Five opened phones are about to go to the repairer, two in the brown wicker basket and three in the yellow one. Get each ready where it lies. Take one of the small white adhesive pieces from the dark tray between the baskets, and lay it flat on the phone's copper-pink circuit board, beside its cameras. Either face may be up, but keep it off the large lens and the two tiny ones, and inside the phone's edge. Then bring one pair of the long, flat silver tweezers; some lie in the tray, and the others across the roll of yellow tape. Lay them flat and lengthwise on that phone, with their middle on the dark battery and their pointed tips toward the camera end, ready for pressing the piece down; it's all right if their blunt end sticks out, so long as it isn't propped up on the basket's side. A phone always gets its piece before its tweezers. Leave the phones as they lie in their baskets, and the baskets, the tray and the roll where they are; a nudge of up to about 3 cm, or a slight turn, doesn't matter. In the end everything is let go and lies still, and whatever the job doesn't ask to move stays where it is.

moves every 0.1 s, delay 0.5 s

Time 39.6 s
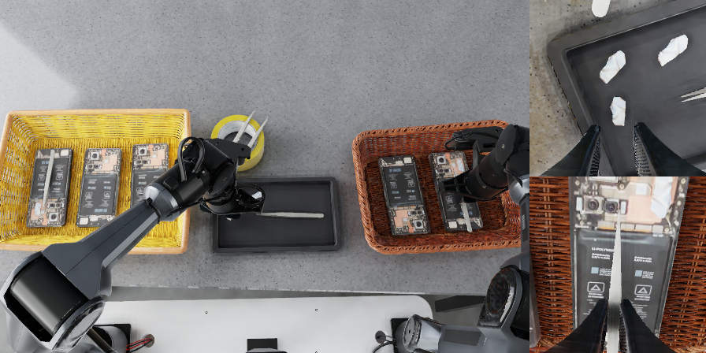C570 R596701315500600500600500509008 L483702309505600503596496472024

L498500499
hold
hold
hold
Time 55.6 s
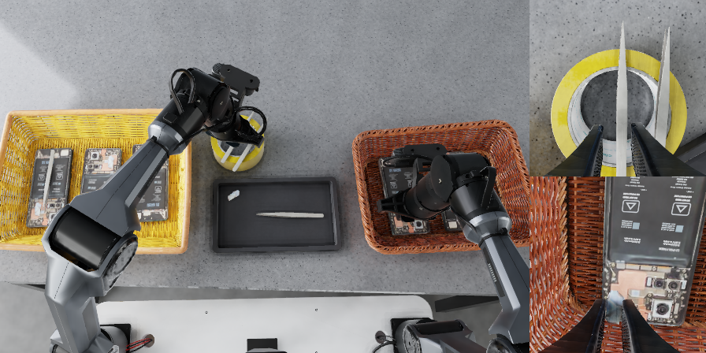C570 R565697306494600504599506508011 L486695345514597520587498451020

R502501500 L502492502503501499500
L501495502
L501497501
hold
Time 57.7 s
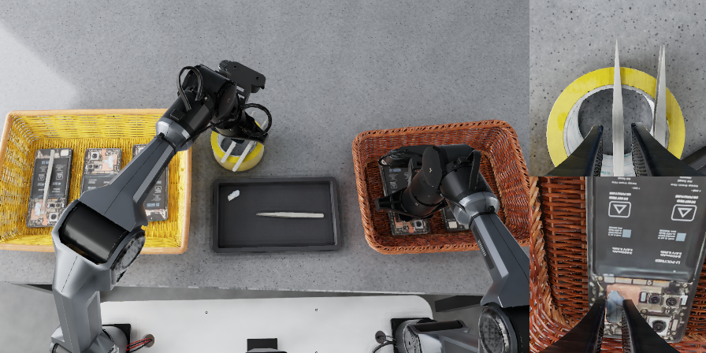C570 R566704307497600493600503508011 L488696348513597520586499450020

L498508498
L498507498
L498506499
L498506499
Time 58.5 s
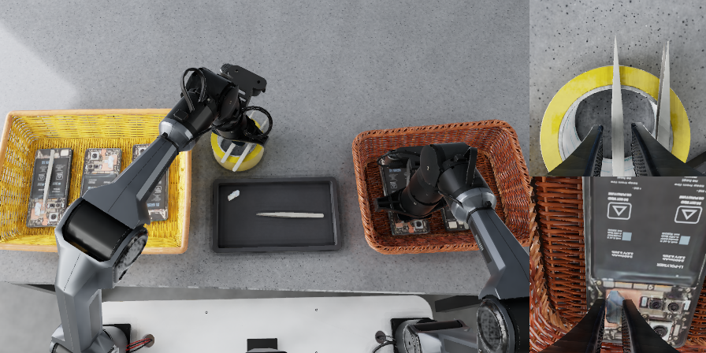C570 R566705306497600492600503508011 L489699347513597519586499449020

hold
hold
hold
R500500499499500500516 L500500500500500500486
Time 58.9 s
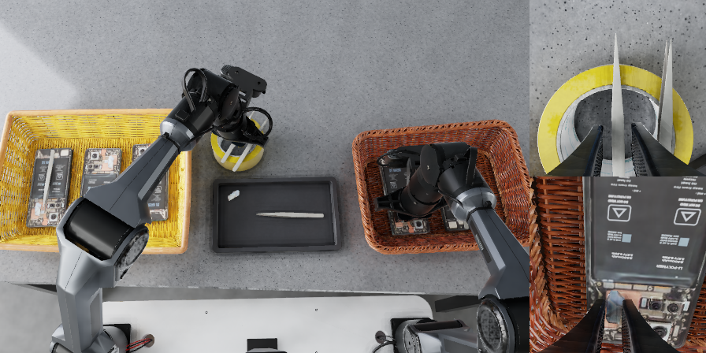C570 R566705307497600492600503508011 L488700347512598518586499449020

R500500499499500500516 L501500500500500500486
R500500499499500500509 L500500500500500500494
L500500500
R500500498
R500500498
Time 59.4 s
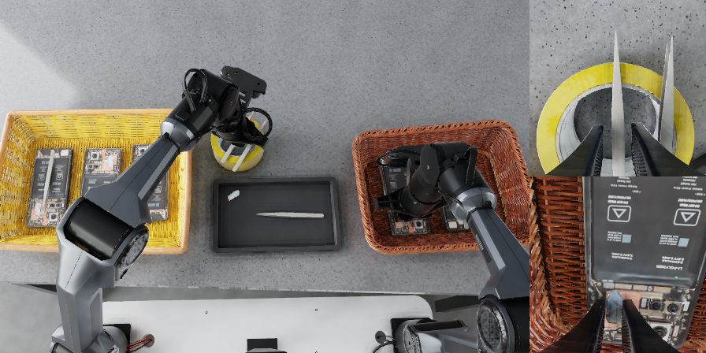C570 R566705307497600492600503508017 L488700347512598518586499449012

R499486499507501501500 L499488500502500499500
R497472499514502502500 L498476499505499497500
R490464500518507503500 L491467497506498496500
R484464500517512504500 L485461494507496496500
R476472500512517506500 L474466492505493497500
R471478502509520508500 L467473489503491498500
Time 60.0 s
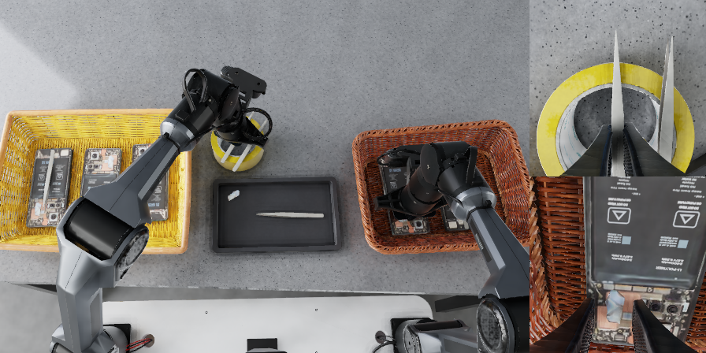C570 R566704307497600493600503508026 L488700347512598518586499449008

R477485504506515507500 L473483493502493499500
R477489505504515507500 L470489492501493500500
R474491505502516507500 L466492489500492501500
R477492505502514506500 L471494491500493501500
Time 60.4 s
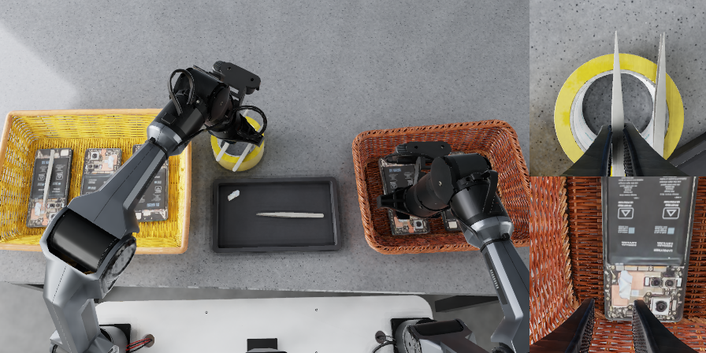C570 R563693307495599511600505498026 L485690345515596523587498451008

R476494505501516507500 L469495491500492501500
R474496505499517507500 L464497490499491501500
R478498505499514506500 L470499492499493501500
R476498506498515505500 L467500491499492501500
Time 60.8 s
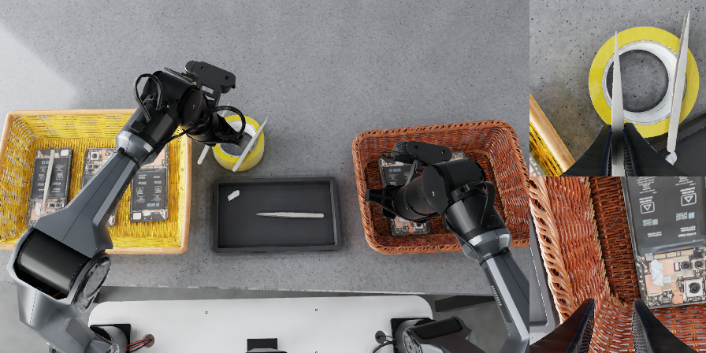C570 R556689306491599515597512480026 L475686340514596524591498458008

R473499506498516505500 L464501489499491502500
R477499505498514505500 L470501491499493502500
R476499504498516505500 L468501491499492501500
R473498504498517505500 L464501489499492501500
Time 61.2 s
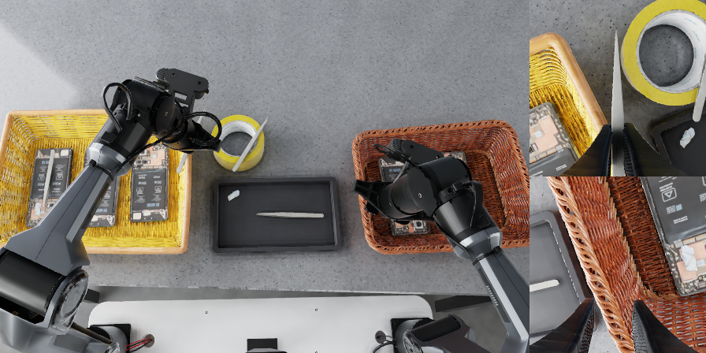C570 R549688307489598515591517462026 L464684336511596524594497467008

R477498504499514504500 L470502491499494502500
R476498504499516504500 L468503491499493502500
R473499505498517504500 L464504489499493502500
R477499505499514504500 L470504490498494502500
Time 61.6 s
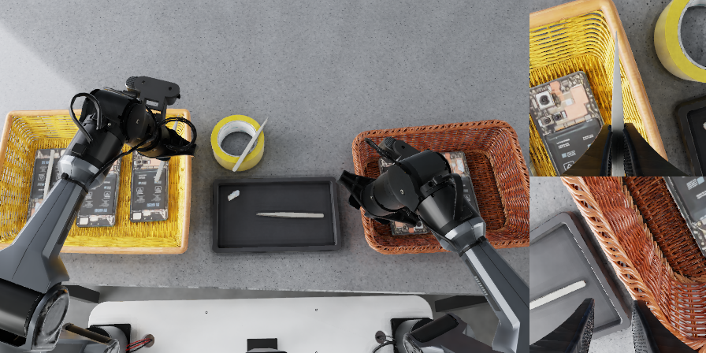C570 R542688307488598513583518447026 L455684332509597524597497474008

R476499504499516504500 L468505490498494502500
R474499504499517504500 L465507489497493501500
R477499505499515504500 L471508490497494501500
R475501505499516503500 L469512489497494501500
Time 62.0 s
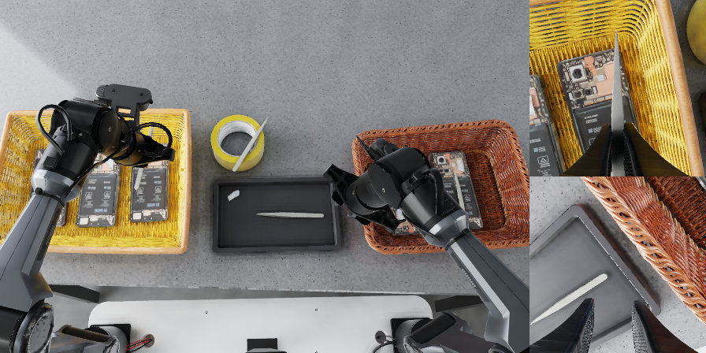C570 R534688308487598512571517432026 L444683328507597524599497483008

R472503505499518503500 L468517488496493501500
R477502504500514503500 L475515492497495501500
R477505505499515502500 L479520496498496501500
R477507507499514501500 L483523497500497500500
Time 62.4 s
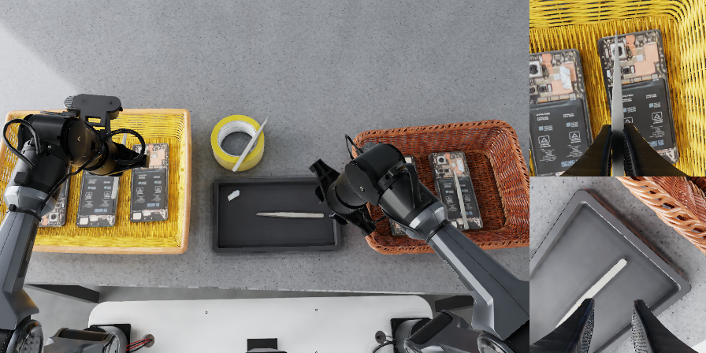C570 R528689308488599510557515419026 L433683324504597525600498492008

R477507506500514501500 L485523498
R483509505500510500500 L490521500499498500500
R488509506501507500500 L495518503
R491509507501504500500 L498516503
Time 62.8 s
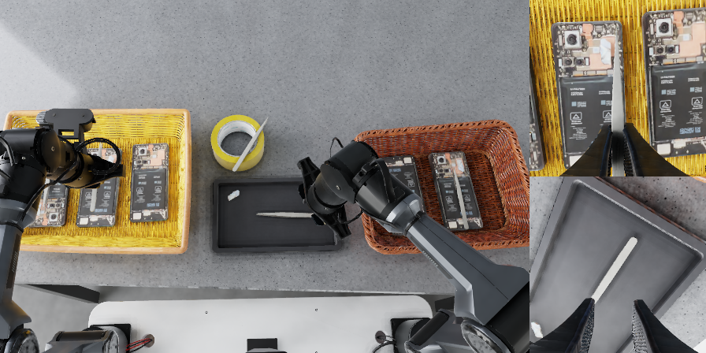C570 R521691308489599507542511410026 L424687319502597522600499498008

R492507507502503500500 L498515503
R492504508503502500500 L499514503
R492503507503502501500 L499514503
R492503507503502501500 L499514503
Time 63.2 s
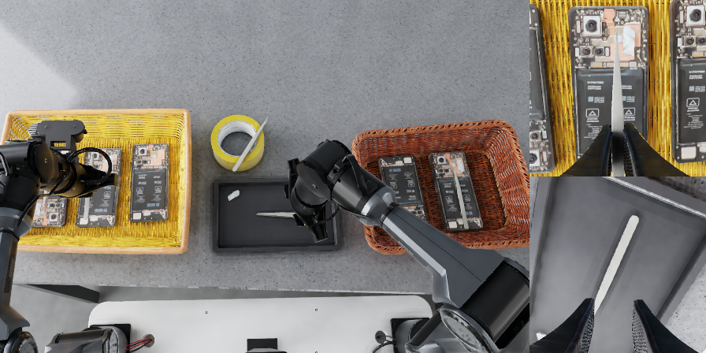C570 R516696308493600503530505405026 L420692318501597523600499500008

R493503507503501501500 L499515503
R493501507503501501500 L500514503
R494498507504500502500 L500512503
R495496506504500502500 L500511503
